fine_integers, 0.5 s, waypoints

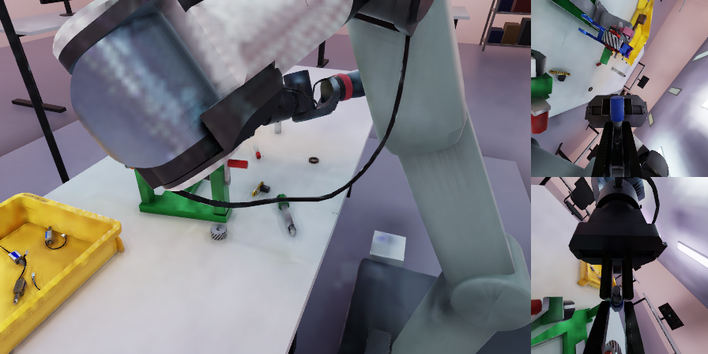R 295 65 230, 53 85 2, 49 -33 81, 16. L 272 74 247, 7 -92 -40, 50 -31 81, 7. Camera -87 676 538, 33 -77 -54, -92 -39 -1
29523,6512,22982,-12079,-17905,-22071,1552,27234,7450,24750,19077,5600,-2669,742

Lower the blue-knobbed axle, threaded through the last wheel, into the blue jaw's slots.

29602,6556,22992,-12080,-17890,-22083,2821,27203,7556,24728,19069,5581,-2664,0
